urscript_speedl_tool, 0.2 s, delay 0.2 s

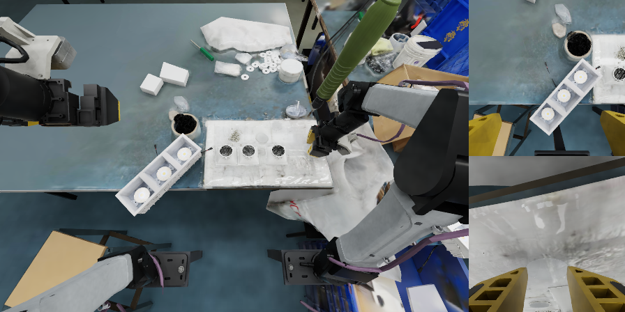R 262 531 300, -28 96 3, -17 -2 -98, 37. L -276 254 213, -2 89 46, 100 1 3, 94. Camera 556, 0 90 44, 100 0 0

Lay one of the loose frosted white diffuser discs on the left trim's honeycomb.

speedl(in_tool([0.005, 0.104, -0.046, 0.00, 0.00, 0.00]), a=5) # right
rq_move(167) # right
speedl(in_tool([0.000, 0.000, 0.000, 0.00, 0.00, 0.00]), a=5) # left
rq_move(0) # left
